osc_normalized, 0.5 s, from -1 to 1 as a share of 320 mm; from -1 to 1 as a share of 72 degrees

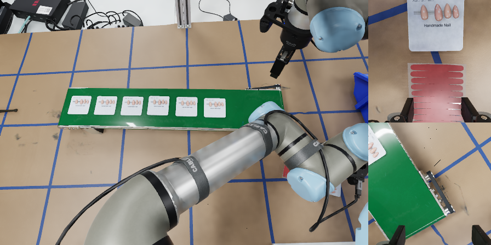R 612 -290 210, 0 1 -100, 82 -57 -1, 83. L 328 -358 40, 0 0 -100, -95 31 0, 60. Camera 173 -22 811, 41 4 -91, -2 -100 -5

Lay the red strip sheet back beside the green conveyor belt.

[0.000, 0.000, 0.000, 0.000, 0.000, 0.000, -0.89, 0.078, 0.154, 0.029, 0.000, 0.006, 0.137, -0.12]
